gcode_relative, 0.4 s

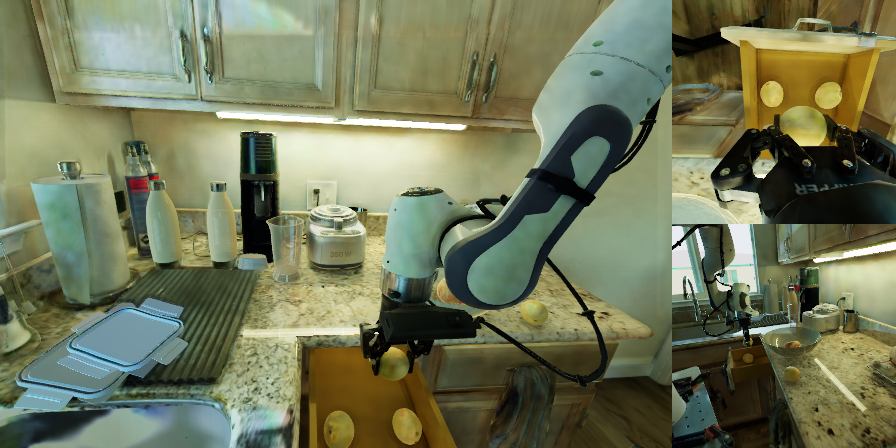R 413 396 16, -1 1 -100, 27 96 1, 58. Camera 89 679 439, 86 -39 -32, -40 -92 5

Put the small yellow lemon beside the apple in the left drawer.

G91 G1 X19.0 Y-4.2 Z-78.7 A0.1 B-0.2 C0.1 S18.0
